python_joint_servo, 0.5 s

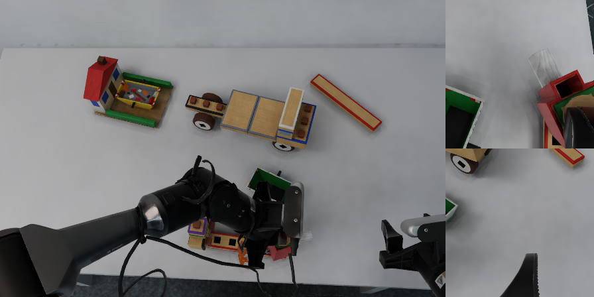R joints 4 21 -19 5 42 -6, 167 -275 168, 77 11 -64, 15 -99 1, 64. L joints -56 97 -64 -30 42 59, 158 -66 125, -8 -50 -86, -99 13 2, 12. Camera 1 -6 849, 41 6 -91, 1 -100 -6
right.servo_j([0.071, 0.367, -0.338, 0.083, 0.740, -0.108])
right.gripper.move(0.064)
left.servo_j([-0.974, 1.691, -1.121, -0.520, 0.733, 1.035])
left.gripper.move(0.012)

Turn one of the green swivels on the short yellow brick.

right.gripper.move(0.065)
left.servo_j([-0.973, 1.690, -1.130, -0.516, 0.747, 1.030])
left.gripper.move(0.028)
